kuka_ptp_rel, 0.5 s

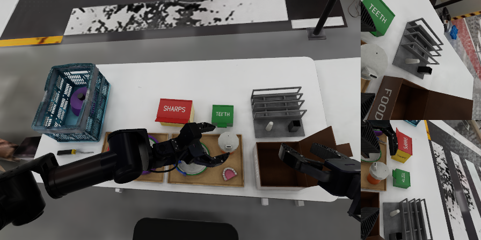R joints 51 -42 -59 -129 -85 59 11, 319 -395 284, 66 39 -64, 12 -90 -42, 84. L joints -40 15 -77 -90 41 29 6, 392 -222 124, 35 -76 -54, -91 -41 0, 94. Camera 143 -205 858, 41 16 -90, 4 -99 -16

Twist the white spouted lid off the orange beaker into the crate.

L: PTP_REL {A1 0.73, A2 -6.27, A3 -1.59, A4 13.21, A5 -3.28, A6 -6.96, A7 -3.42}
L: GRIP(93.9)
